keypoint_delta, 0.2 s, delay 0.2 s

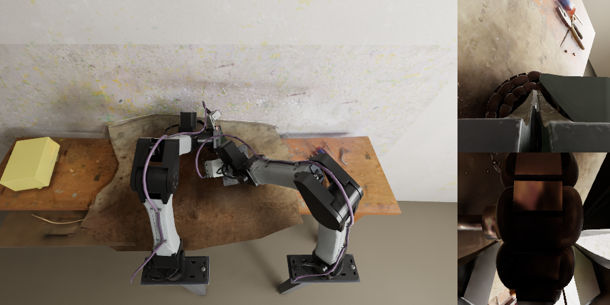R 31 774 492, -15 75 64, -13 -66 74, 81. L -2 745 532, 91 32 25, 41 -72 -56, 0. Camera 834, -2 82 57, 100 2 0

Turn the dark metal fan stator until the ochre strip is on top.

R504493496497502499505495505 L500500500
